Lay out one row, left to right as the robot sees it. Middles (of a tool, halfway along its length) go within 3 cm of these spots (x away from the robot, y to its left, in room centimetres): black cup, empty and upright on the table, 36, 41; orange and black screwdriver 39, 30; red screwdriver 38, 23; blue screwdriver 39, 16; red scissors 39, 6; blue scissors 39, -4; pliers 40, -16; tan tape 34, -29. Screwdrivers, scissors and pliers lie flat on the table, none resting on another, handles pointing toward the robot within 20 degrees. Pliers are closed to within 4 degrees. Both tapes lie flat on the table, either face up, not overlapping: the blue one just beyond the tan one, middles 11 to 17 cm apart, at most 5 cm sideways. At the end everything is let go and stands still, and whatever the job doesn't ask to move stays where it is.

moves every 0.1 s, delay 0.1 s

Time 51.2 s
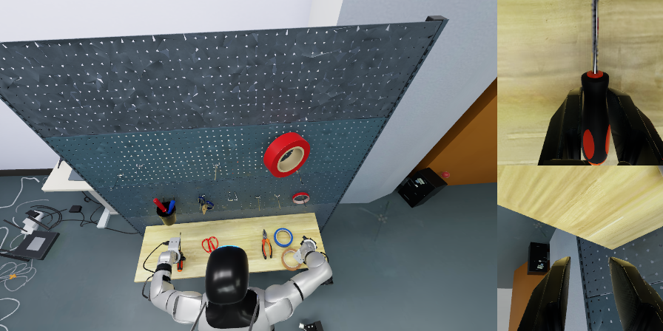C550 R570772355534581547430488571030e557701303 L405792339499594535600500504019e416726289

L499506507
L500505506
L499505505
L500506504
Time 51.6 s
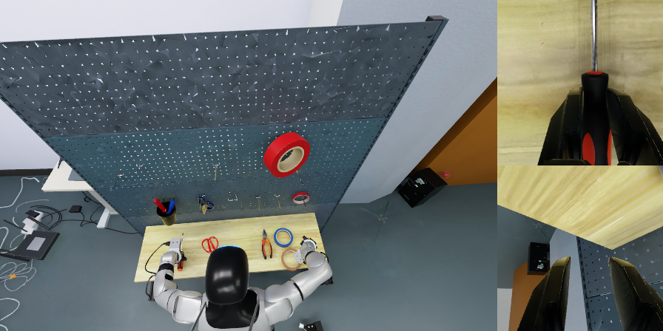C550 R570772355534581547430488571030e557701303 L405795340499593537600500504019e418728291

L499506504
L498505503
L498502502
L499500502
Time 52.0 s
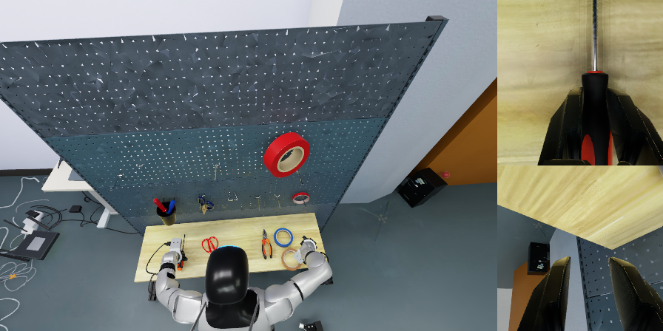C550 R570772355534581547430488571030e557701303 L405797341500593538600499503019e420728292

L499500502
L498500502
L498500501
L499499502
L499499502
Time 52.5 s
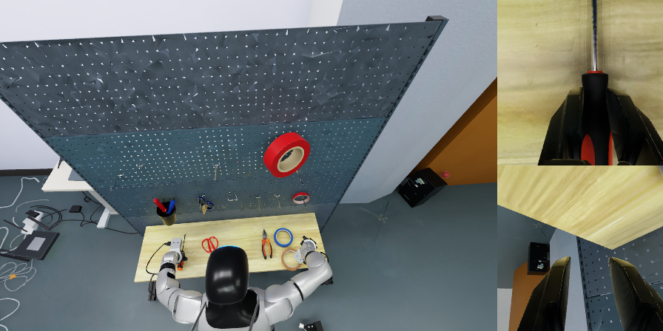C550 R570772355534581547430488571030e557701303 L405798341500593538600499503018e420728293

L498500502
L498500501
L498500501
L499499502
L498500501
L498500501
L498500501500500501519
L498499502500500501519
L499499502500500501515
L502496506
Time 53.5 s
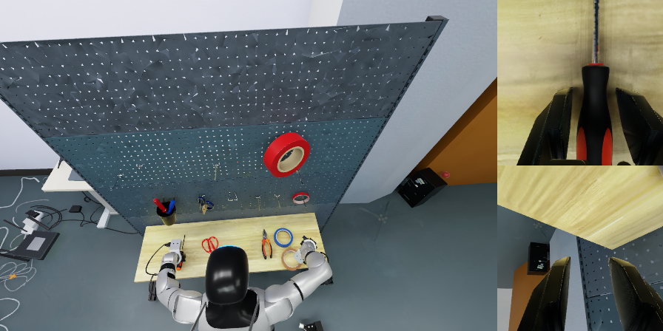C550 R570772355534581547430488571030e557701303 L404798340498593536600500504035e420728293

L502496506
L502497506
L501498504
L500492499
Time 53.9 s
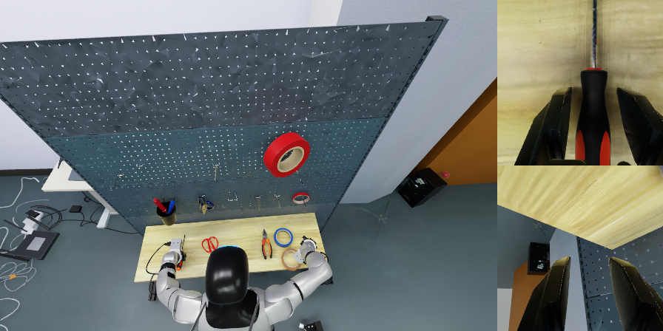C550 R570772355534581547430488571030e557701303 L404798341498593537600501503036e420728292

L500486495
L502481493
L504480495
L512476497501497498507
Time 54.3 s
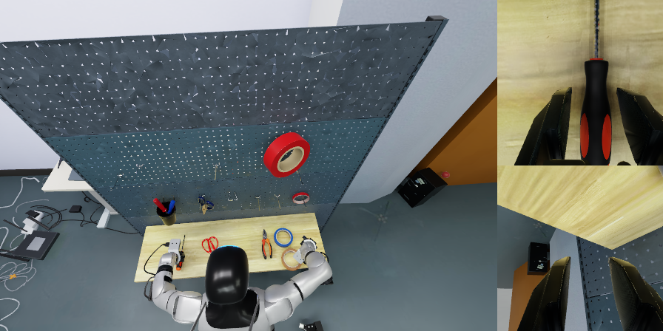C550 R570772355534581547430488571030e557701303 L404794338497593536600502503036e417727289

L518472498501494498507
L530479505500491496500
L536486513500489496500
L538494515499487496500
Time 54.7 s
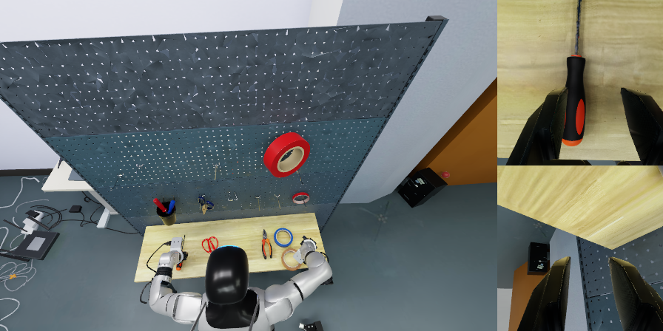C550 R570772355534581547430488571030e557701303 L411787339496593536599500510043e417728286

L535494515499487497500
L535494515499487498500
L534495515499487498500
L521496509499491498500
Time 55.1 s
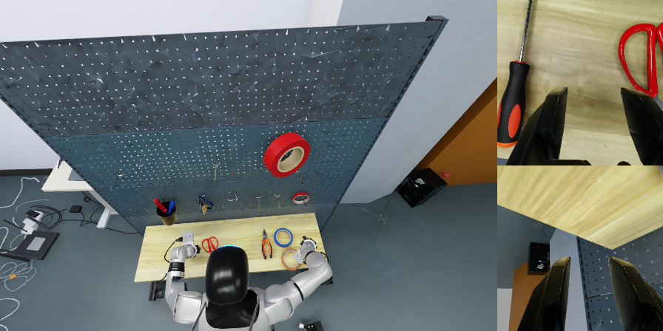C550 R570772355534581547430488571030e557701303 L426786344494594534597497525043e427735291

L517497508499492499500
L520498507499493499500
L526498510500493497500
L520498509500494498500
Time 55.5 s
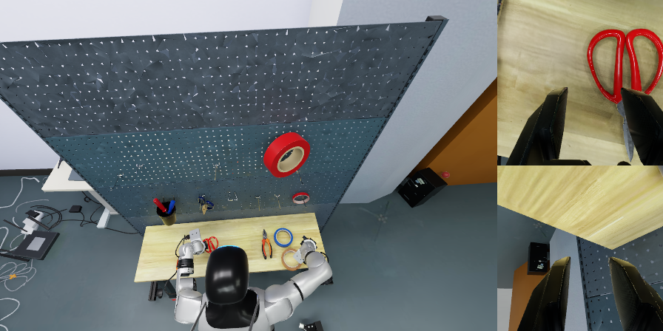C550 R570772355534581547430488571030e557701303 L434785347492594532594496534043e434737295

L516498508500495499500
L512498505501497499500
L509498504501497499500
L509497505
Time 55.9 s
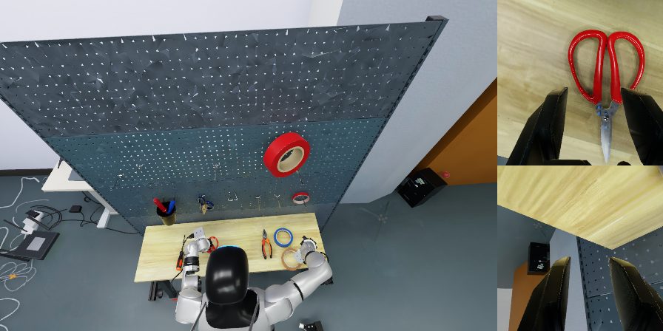C550 R570772355534581547430488571030e557701303 L438785349491595531591495540043e439738297

L511497505501498499500
L512498506
L511498505500498499500
L510498505
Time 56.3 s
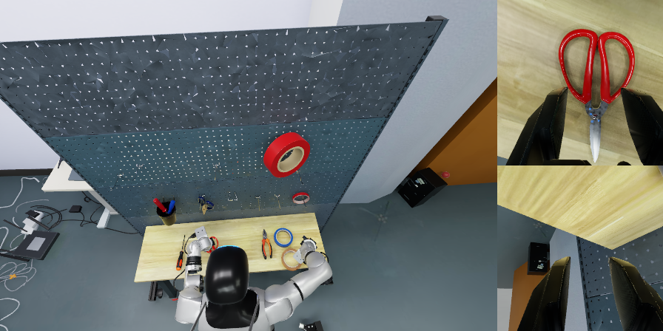C550 R570772355534581547430488571030e557701303 L441785350491595531590494543043e441738297

L508498504
L505498503
L504498502
L504498502
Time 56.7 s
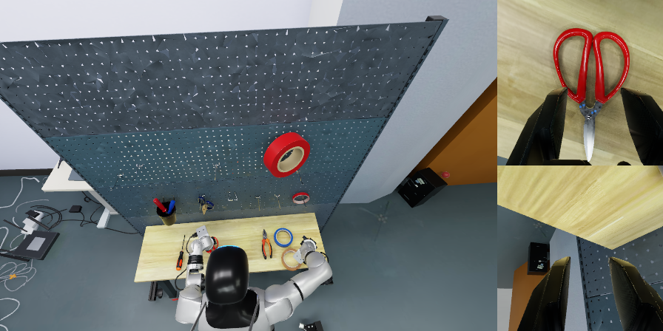C550 R570772355534581547430488571030e557701303 L443785351491595530589494545043e442738298

L504498502
L504498503
L503498503
L503498502
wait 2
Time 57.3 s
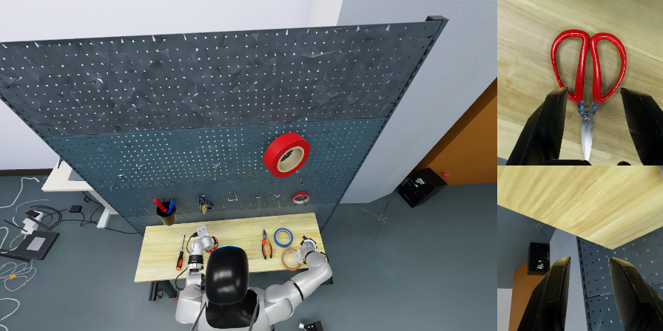C550 R570772355534581547430488571030e557701303 L443785351491595531589494544043e442737299

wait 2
L498511503
L496520506
L496520505
L496519504
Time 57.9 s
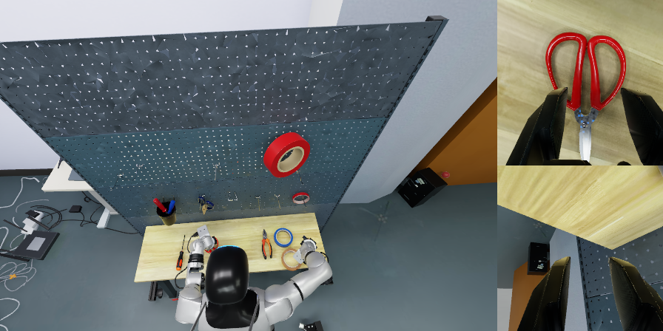C550 R570772355534581547430488571030e557701303 L443788353492595531590494543043e442737300

L496517504
L495516505
L495515503
L495512502
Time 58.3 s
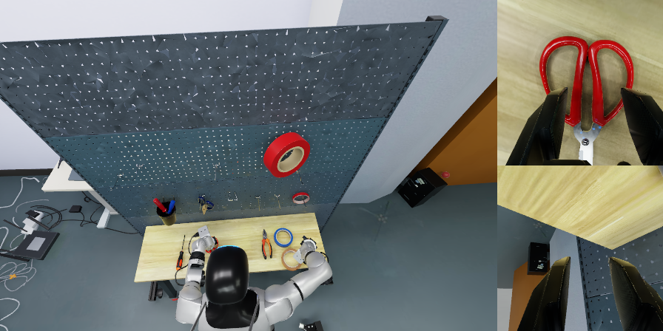C550 R570772355534581547430488571030e557701303 L443793354492595531590493543043e442735302

L496510501
L496509502
L496509502
L496510502
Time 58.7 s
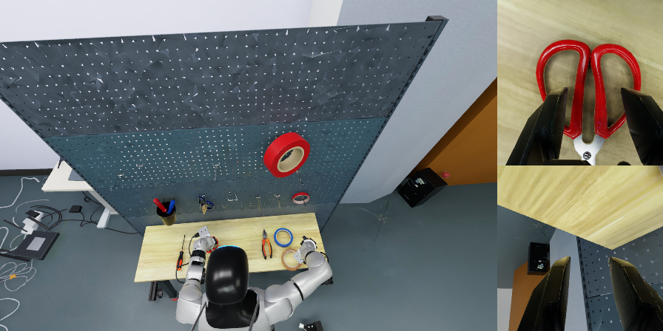C550 R570772355534581547430488571030e557701303 L442797355492595531590494544043e442733305

L497507500
L497505499500499501460
L499503498500499500460
L499503498499500500472
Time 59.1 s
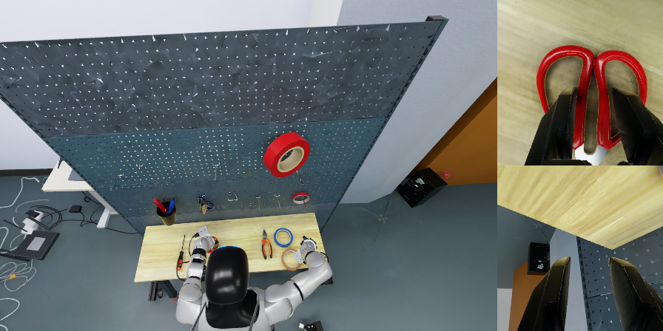C550 R570772355534581547430488571030e557701303 L442798356491595531590494544029e443732307

L499503497499500500477
L499503497499500500477
L499502497499500500477
L499502497
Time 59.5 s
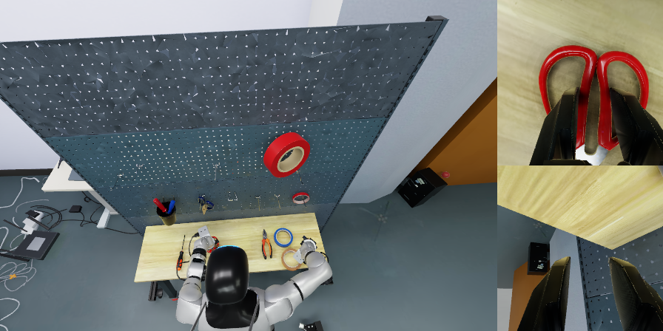C550 R570772355534581547430488571030e557701303 L442798356491594532589494544025e443731307

L499502497
L499502497
L499502497
L500502497
L500502498
L499502498
L499502498
L500502498
L500502498
L500502498
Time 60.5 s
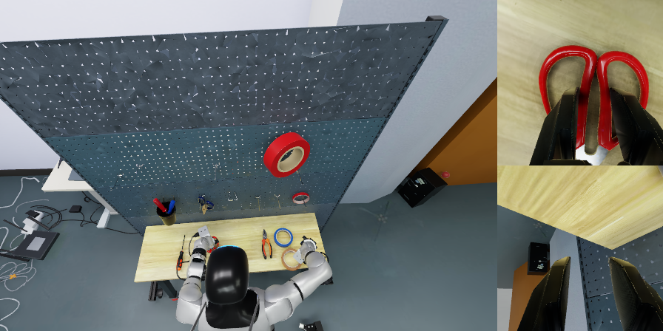C550 R570772355534581547430488571030e557701303 L442798356491594531590494544025e443731307

L500502498
L500502498
L500491497499502500490
L500480497498504500490
L503480498497511500490
L505484505498517499490
L506491504496521499490
